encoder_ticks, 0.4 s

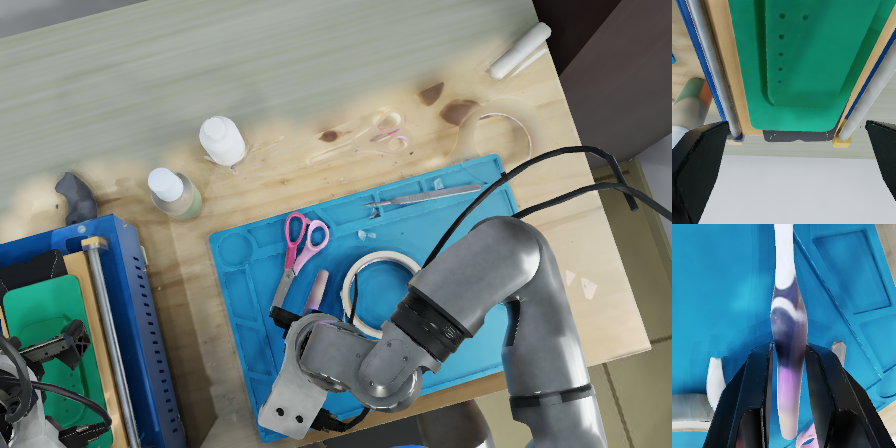R joints -100 -25 77 -39 12 71 59, 188 42 26, 15 19 -97, 61 76 24, 17. L joints -157 100 -123 14 1 -86 -73, 247 270 160, 41 2 -91, -5 100 0, 79. Camera 165 8 760, 18 -5 -98, -29 -96 0
907,1767,2929,1601,2179,2856,2717,17,265,3180,652,2204,2062,1067,1218,79

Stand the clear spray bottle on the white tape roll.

915,1774,2941,1602,2172,2855,2706,31,265,3180,652,2204,2062,1067,1218,80
